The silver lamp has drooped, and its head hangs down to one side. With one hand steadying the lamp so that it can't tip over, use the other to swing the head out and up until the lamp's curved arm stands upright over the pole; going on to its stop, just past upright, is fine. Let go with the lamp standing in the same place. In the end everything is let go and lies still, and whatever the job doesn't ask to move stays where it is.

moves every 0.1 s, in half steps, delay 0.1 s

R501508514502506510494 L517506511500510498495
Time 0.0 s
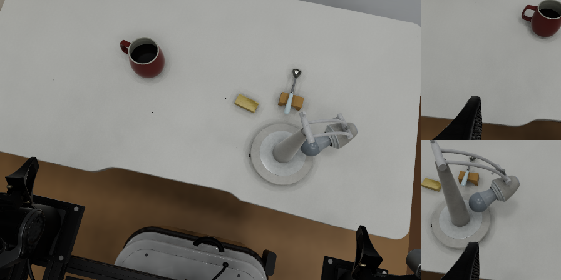C577 R574633250507563578599502490100 L424630278508564576600497491100

R502514530504510518494 L534512524499518494495
R503526554507520533490 L568520543500536490493
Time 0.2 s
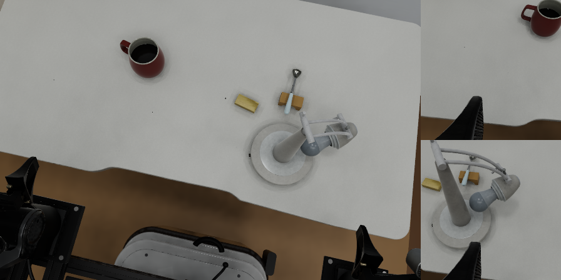C577 R574634251506563578599506488095 L425631279511565576599497489096

R504532575512526545493 L598526557499548486495
R503536589513534552490 L628532563501558484492
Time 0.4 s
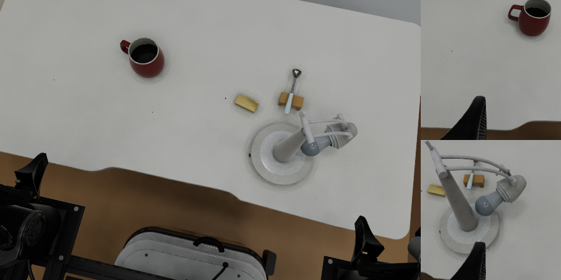C577 R574638256504563578597517482088 L431633283522565573597494477092

R500538594516538556493 L644532563502562481494
R495536593516540558491 L652530554505558483492
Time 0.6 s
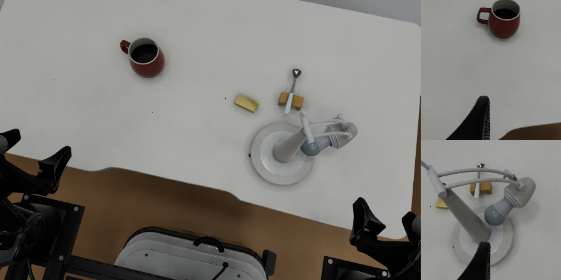C577 R574642263503561579590532472082 L442637288536565567591490460087

R492536590516538558494 L657528546507554484494
R493532583517538560490 L657528534509546486492
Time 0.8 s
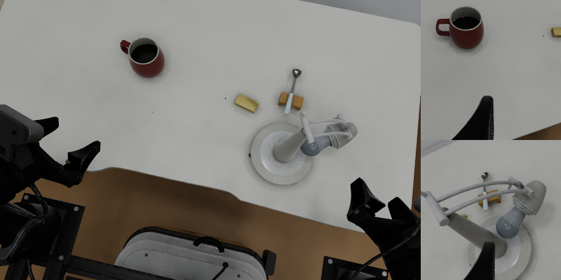C577 R573646270502560580581546464077 L455640292551563559582486444082

R492530577515538562493 L657526526511542485494
R497524570515536562490 L661528517516538486492
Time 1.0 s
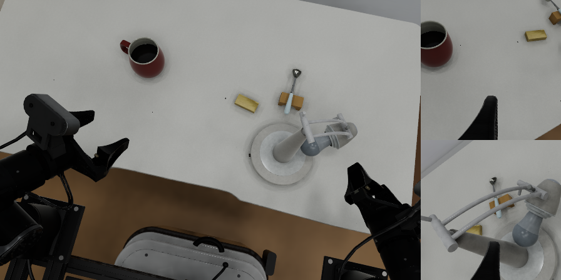C577 R572649276500558582568560458071 L467643294559561553574485434077

R498520566515536560493 L666530510516538486495
R502510547512522545500 L614518507512524489500
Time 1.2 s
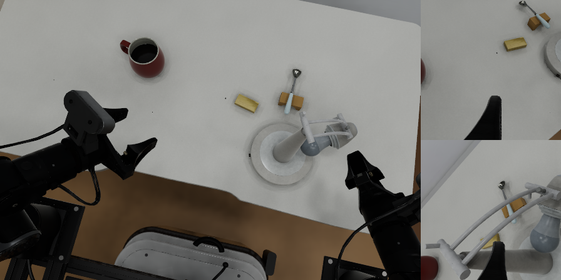C577 R572652281500556583553571453065 L480647294565559548566486426073

R506504540510516539493 L617514502514522487494
R501506524505504534493 L580506499510514490494
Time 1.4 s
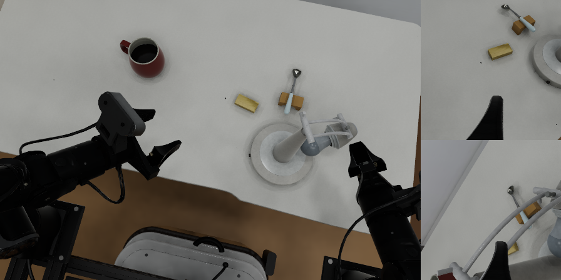C577 R573652284501553585541577452061 L488649294569556545561487422070

R495516526502504547500 L606512500514518487500
R489524525500502559495 L626526498516522486500
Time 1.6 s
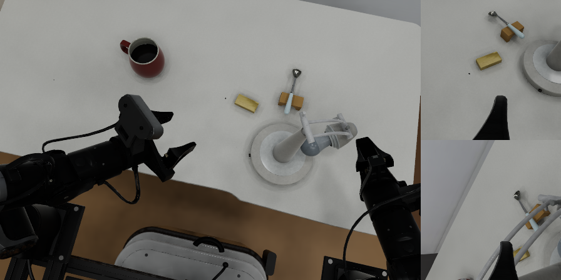C577 R574653286498552585533581451058 L495652294572555543557488419068

R493524524502506567495 L655536496521526483500
R496520519505508571500 L664540492524528480500
